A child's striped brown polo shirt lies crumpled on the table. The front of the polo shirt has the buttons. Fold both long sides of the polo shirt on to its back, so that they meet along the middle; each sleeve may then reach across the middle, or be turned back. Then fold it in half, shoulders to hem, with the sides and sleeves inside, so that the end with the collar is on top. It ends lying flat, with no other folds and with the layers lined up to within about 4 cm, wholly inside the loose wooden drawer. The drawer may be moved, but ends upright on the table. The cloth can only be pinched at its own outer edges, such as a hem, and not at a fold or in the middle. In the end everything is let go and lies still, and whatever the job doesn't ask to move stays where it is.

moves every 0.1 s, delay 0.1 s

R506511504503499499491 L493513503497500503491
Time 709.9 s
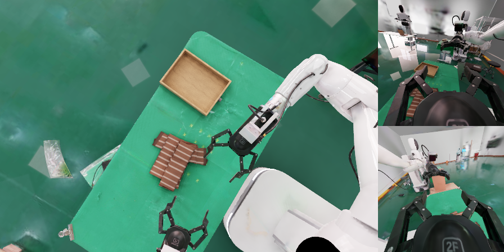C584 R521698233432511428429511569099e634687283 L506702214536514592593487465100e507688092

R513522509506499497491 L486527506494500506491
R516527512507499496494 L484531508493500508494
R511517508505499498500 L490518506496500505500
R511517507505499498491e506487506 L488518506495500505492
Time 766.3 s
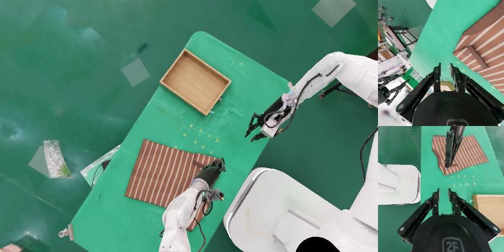C584 R566772265456575452419490558026e647669287 L537789242542582537417552480027e492680154

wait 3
R493504496503494500500 L495501489497493497500
R487507492506488501500 L492502479494486495500
R480506487506485503500 L489504473492484494500
R481507488506485504500 L488503474493484494500
R481508487506484504500 L488503475493484494500
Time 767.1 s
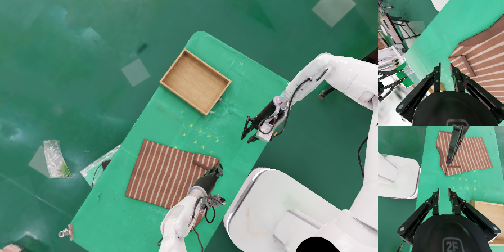C584 R562774262462579451411484543026e641672288 L535790234541583538427555460027e490679148

R482508487507485503500 L489503474493484494500
R481507487507485503500 L489503474493484494500
R482507488506485503500 L489503474493484494500
R482507488506484503500 L489503474493484493500e499502473
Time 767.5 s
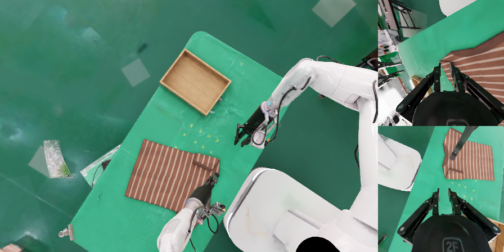C584 R556778258469582452405477522026e632676289 L530792223540583539444556439027e488677138

R482507487506485503500 L489503474493484492500e501503473
R481507487507485503500 L491504472492484492500
R482508487507484503500 L491503472492484492500
R481508488506484503500 L491503473493485493500
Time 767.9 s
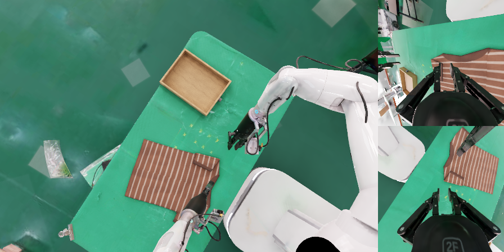C584 R549781254476586454404473499026e621679289 L526793213540583540466554423027e488677128

R482507487506485503500 L491504472492484493500
R482507488507485503500 L491503473492484493500
R482507487507485503500 L491503474493484493500
R481507487506484503500 L491503473493484493500
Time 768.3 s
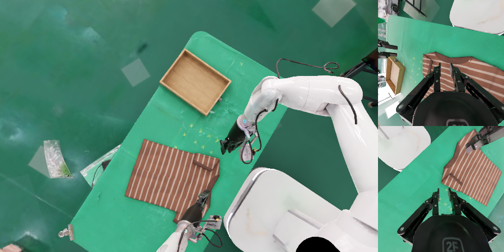C584 R543785250482589458407471477026e610682288 L522794203539583540490547412027e488676120

R482508487506484503500 L491504472492483493500
R482508488507485503500 L491504472492483493500
R482508488507485503500 L491504472492484494500
R482507487506485503500 L491503472492484494500
